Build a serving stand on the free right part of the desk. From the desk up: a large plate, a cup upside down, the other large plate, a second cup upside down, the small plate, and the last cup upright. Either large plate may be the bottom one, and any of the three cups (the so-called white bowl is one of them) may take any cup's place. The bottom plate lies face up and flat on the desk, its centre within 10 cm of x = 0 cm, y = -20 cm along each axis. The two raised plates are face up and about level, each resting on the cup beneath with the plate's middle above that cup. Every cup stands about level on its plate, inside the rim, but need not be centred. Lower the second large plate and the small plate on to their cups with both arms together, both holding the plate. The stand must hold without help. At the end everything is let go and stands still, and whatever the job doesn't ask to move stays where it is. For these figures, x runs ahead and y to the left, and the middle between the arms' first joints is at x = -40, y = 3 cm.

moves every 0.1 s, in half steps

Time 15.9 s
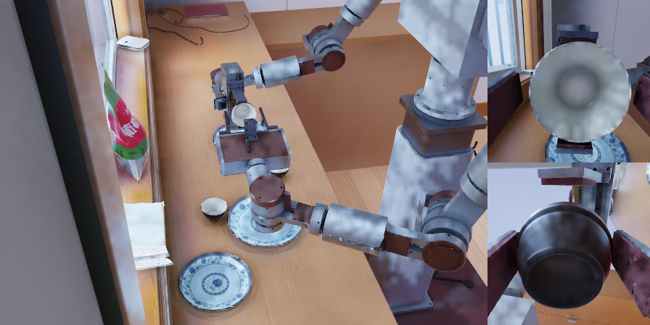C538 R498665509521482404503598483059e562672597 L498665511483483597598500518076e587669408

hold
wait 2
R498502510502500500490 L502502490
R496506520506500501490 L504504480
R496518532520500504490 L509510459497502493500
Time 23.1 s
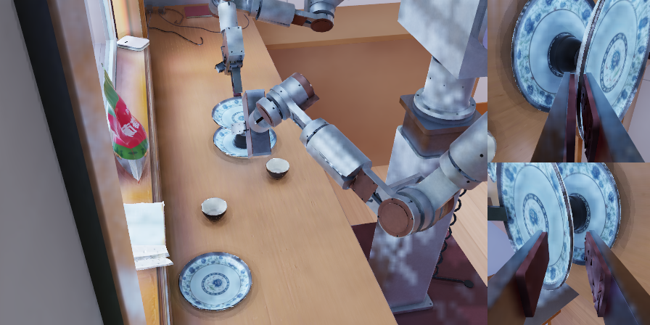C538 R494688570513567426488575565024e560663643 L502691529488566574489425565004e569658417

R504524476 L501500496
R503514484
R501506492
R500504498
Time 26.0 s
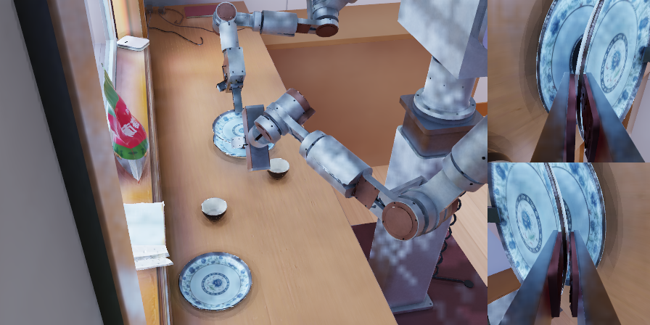C538 R495701567513566426487575565004e563666641 L502701528488566574490425565004e571659417

hold
hold
R500500500500500500515 L500500500502502500515
R500502500500500500515 L500500500502502500515
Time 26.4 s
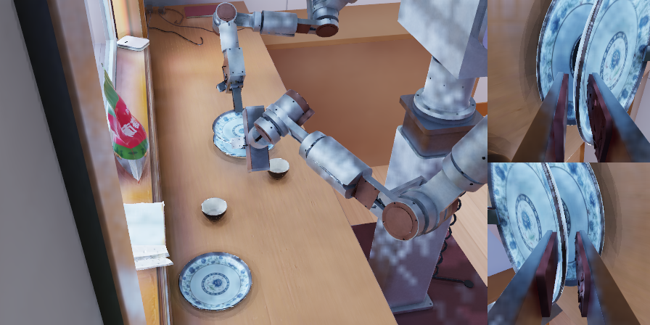C538 R495702567513567426487575565011e563666641 L502701528489566575491425565012e571659417

R500500500500500502506 L500500500500500500506
hold
hold
hold
R499496504 L501496494
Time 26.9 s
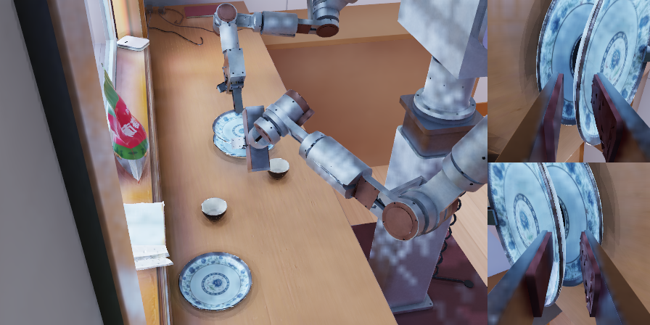C538 R495702567513567426488575565018e563666641 L503701528489566575490425565018e571659417

R499492508 L502492490
R496480520 L502482480
R495468530 L503472470
R493454527 L504460464498502502500
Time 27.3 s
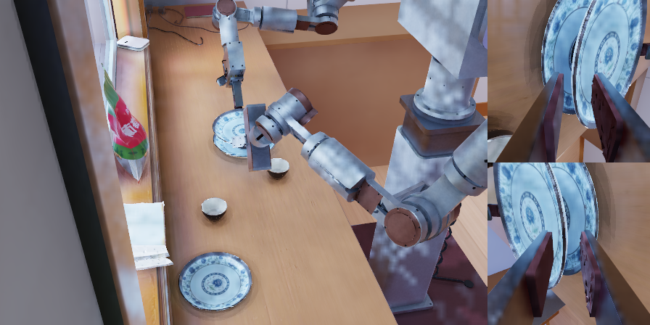C538 R495699570513567427488575565018e563665643 L503697525489565575491424565018e572660413

R494444521498500500500 L503450462497504504500
R498444487488500498500 L493458458490512512500
R502446458482500497500 L486472453482522521500
R506454422476500496506 L477490445475532528506e463466481
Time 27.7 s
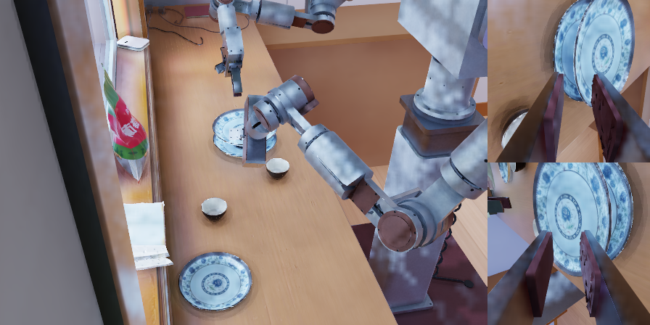C538 R494686567514559421489581558019e560664641 L501689514490571569509431572020e565654405

R508462398470500495506 L471508438470540533506e462464487
R510466390469500494511 L469512437470544533511
R510466388469500494510 L467510437470546531509
R512466386468500496512e512526411 L467512437468550529511
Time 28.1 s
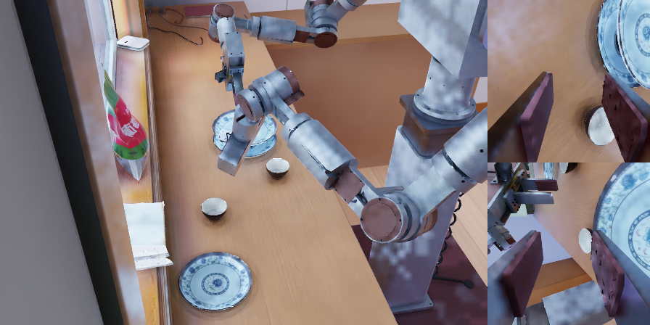C538 R496677543516538409492592538036e561669626 L495691501492584554550456575035e557645402

R512466386468500496510e515524405 L467514435469550525509e472468509
R510466386469500494512 L467512437469550523512e480476519
R510466388467500492510 L468512439470552521509
R510464388467500494512 L469512437471554517511
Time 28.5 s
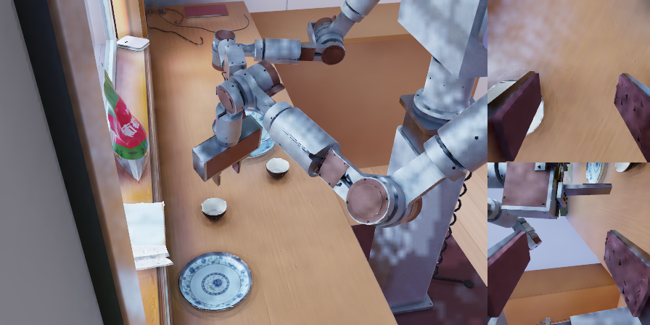C538 R498670519517515403497599514054e564673607 L488695486495593536583484554053e550636403

R512464386469500494510 L469512435471554515509e479470516
R510468400472500495512 L472512442476550512512e489486525
R508472412474500495510 L476510453478544508509
R507482440483500495512 L484506467485528505512
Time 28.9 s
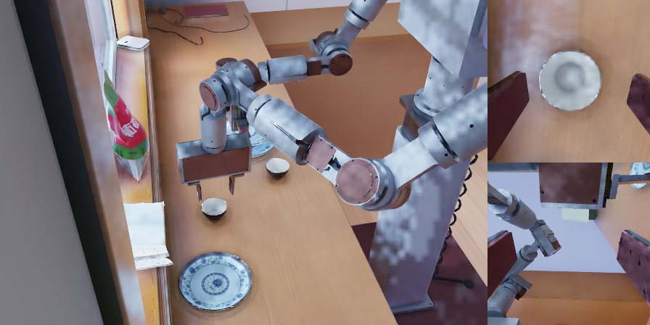C538 R500665499517494402501600494073e566673592 L482697475497598520597498523070e546631406

R504488464491500496510 L491502482491516503509e501502514
R501494484 L497504491496508501500e505510515
R501498496
hold
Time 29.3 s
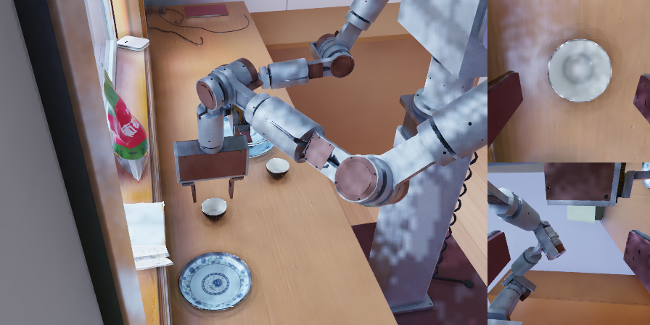C538 R501663496517491402502600491079e567672589 L481698473497598517599500517076e546631408

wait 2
L500508502
L501516504
L501530506
L500542510e516524525
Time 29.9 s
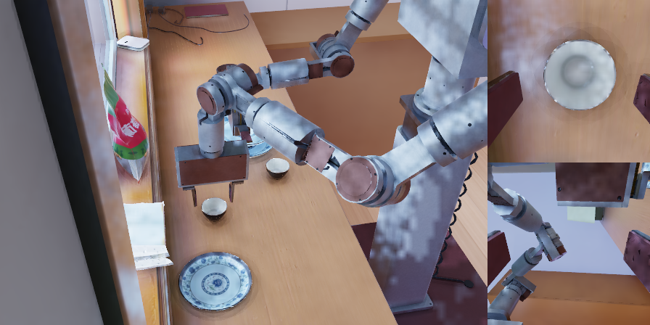C538 R501663496517491402501600491079e567672589 L481702474497599517598500517076e547632409

L502540511e515526527
L502534511
L499520506
L500510502
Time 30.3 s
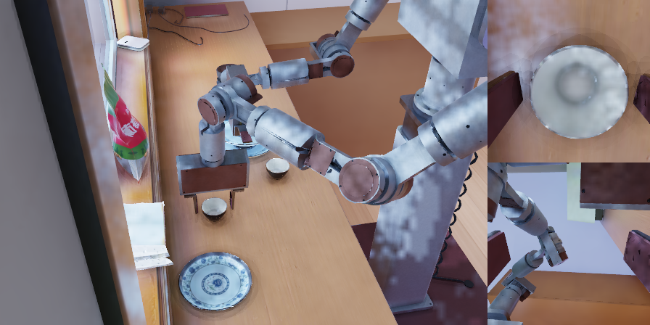C538 R501663496517491402501600491079e567672589 L481708475497599517598500517076e549635413

L500504502
hold
hold
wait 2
L500500500500500500464
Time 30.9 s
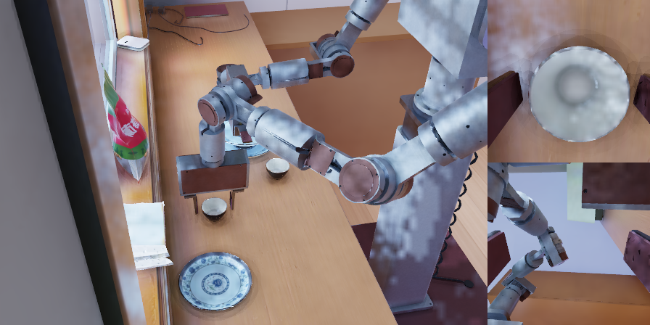C538 R501663496517491402501600491079e567672589 L481709475497598517598500517068e549635413

L500500500500500500464
L500500500500500500481
L500500500500500500481
L500500500500500500481
L500490500
L500480498
L504464501508500501490
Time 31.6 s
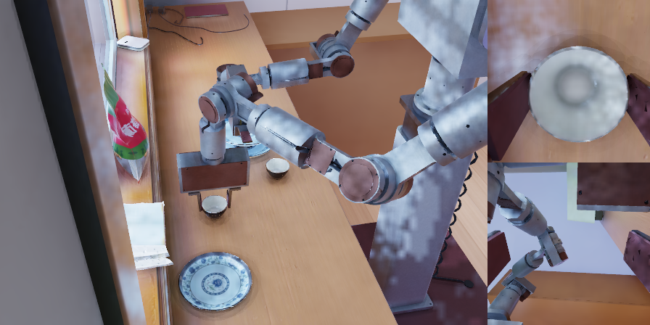C538 R501663496517491402501600491079e567672589 L481706476496598518599500517060e549636412

L508450501514500502490
L516448501526500505490
L521446506539500507490
L525450507548500507490
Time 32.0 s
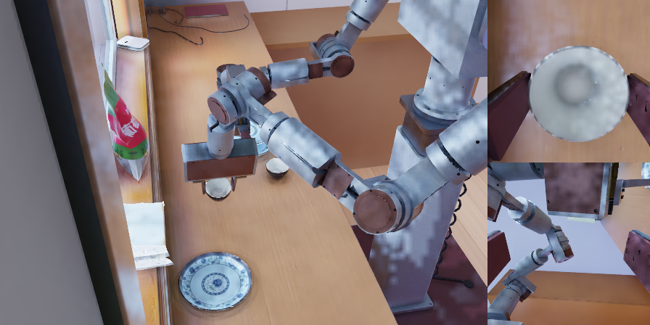C538 R501663496517491402501600491079e567672589 L485693478493591541599500517060e555643400

L529456507552500507490
L531458506553498510490
L531458506553498510490
L531458506552500507490
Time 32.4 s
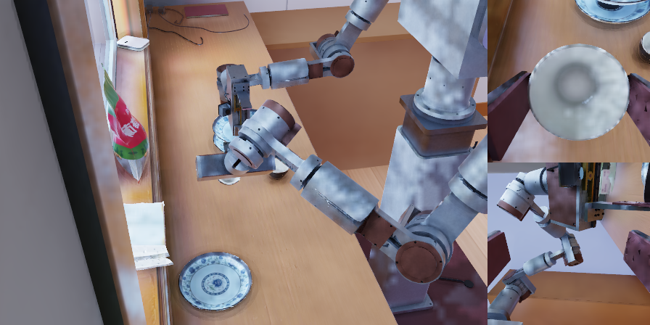C538 R501663496517491402501600491079e567672589 L491683480487566574599501517060e571656390

L531458508552500507490e578556496
L529454507554500508490e577552510
L533458510554500506490
L531454510554498508490
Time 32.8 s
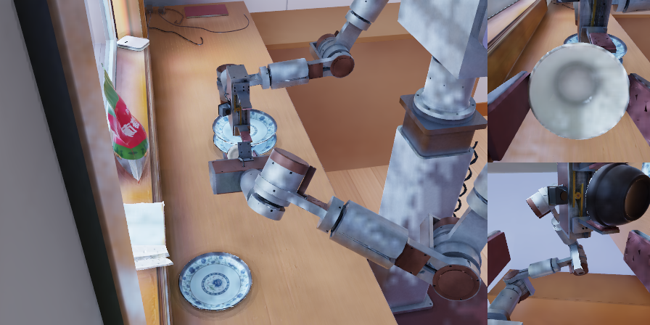C538 R501663496517491402501600491079e567672589 L497673481484531594599501517060e587666391

L531454508554498508490
L527456507550500507490
L523464506542500505490
L517474505528500503490
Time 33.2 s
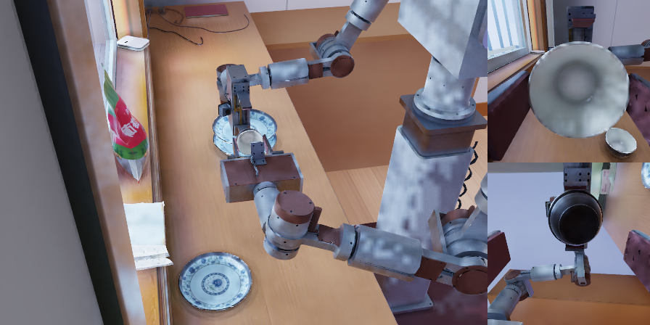C538 R501663496517491402501600491079e567672589 L502664482482497598598501518060e596671398

L512484502518500501490
L506494501508502501490
hold
hold
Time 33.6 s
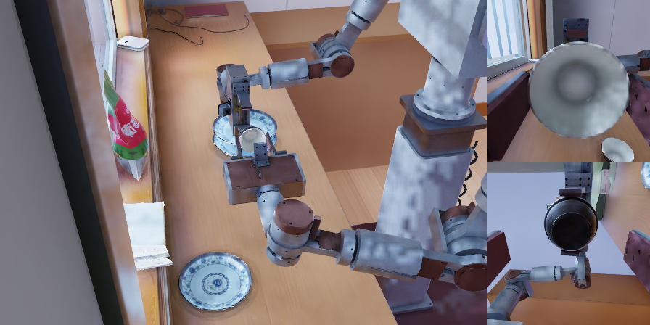C538 R501663496517491402501600491079e566672588 L503663482483492598598500517060e598672400

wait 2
R502500490500498502500
R502500480
R507498459500496500500
R512498443500494500500
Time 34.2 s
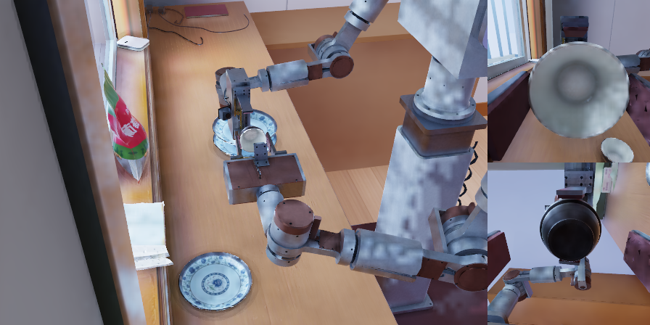C538 R501663491519491402501600491079e566671586 L503663483483492598598500517060e598672400

R512498445
R509498451
R508498469
R505498485
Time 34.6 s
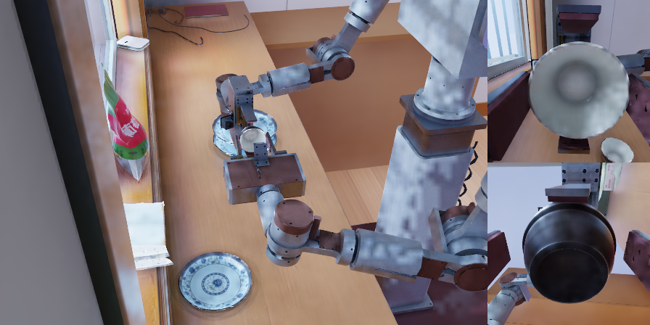C538 R503663481520491403501600491079e565670580 L503663483483492598598500517060e598672400

R501498494
hold
R500500500500498500460
R500502500500498500460
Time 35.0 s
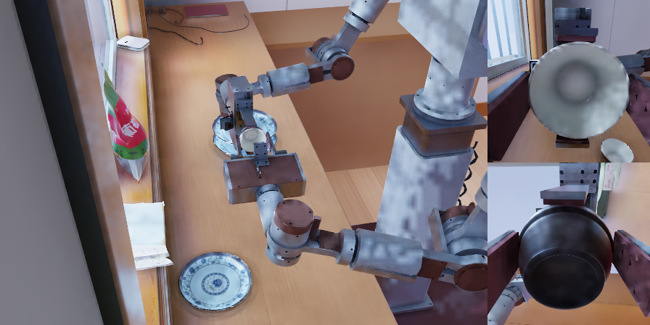C538 R503663480521491403501600491060e565670580 L504663483483491598598500517060e598672400

R500502500500500500479
R500498500500500500481
R502500500500500500481
R500502500500500500481
L500500500500500500517
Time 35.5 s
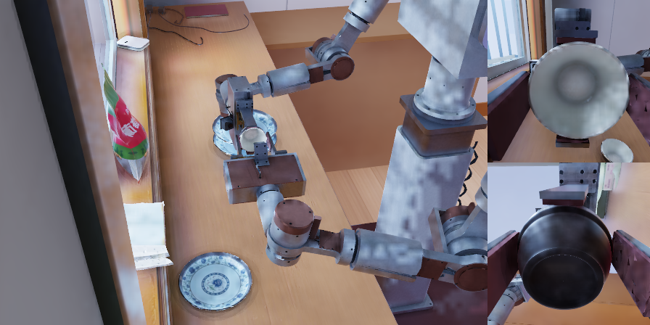C538 R503663480521491403501600491059e565670580 L504663483483491598599500517064e598672400

L500498500500500500517
L500498500500500500508
hold
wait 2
R498502510504500501490 L502502488
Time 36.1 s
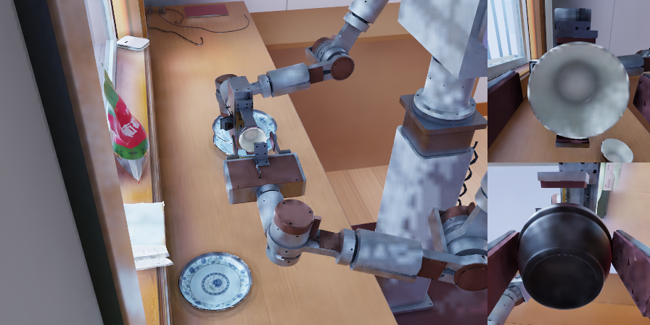C538 R503663481521491403501600491059e564670581 L504663482483491598599500517076e598672399

R498504522 L504502476
R494512544518500503490 L505510452497500491500
R493518560531500506490 L503518429495500483500
R493526572545500510490 L496530412490498466500
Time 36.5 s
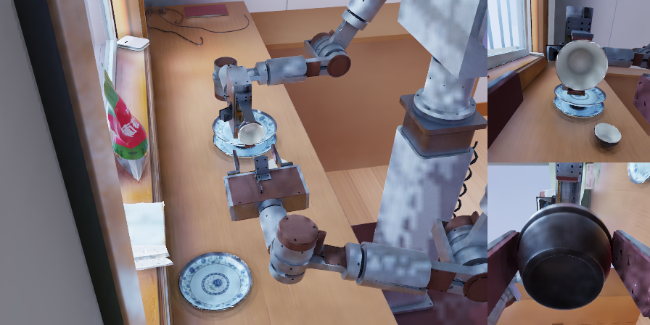C538 R502665489521504402499600504059e564671587 L504665473482494598598494517076e599672394

R494530578553500512490 L489540403485496450500
R492530580556500514490 L484546399482494442491
R492532578557500512490 L479550401481492438491
R492528580556500514490 L477550400481488438487
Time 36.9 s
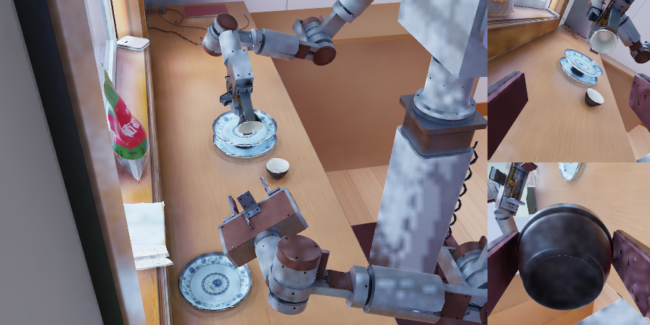C538 R502672507519550415491587549059e554669603 L500675449480517596582449526066e597665375

R492528580558500515490 L477550402481484438489e481466446
R492530580559502513490 L477550402481480438486e482468454
R492528580557502512490 L477550400481476438489
R492526580557500512490 L477550400480472440486
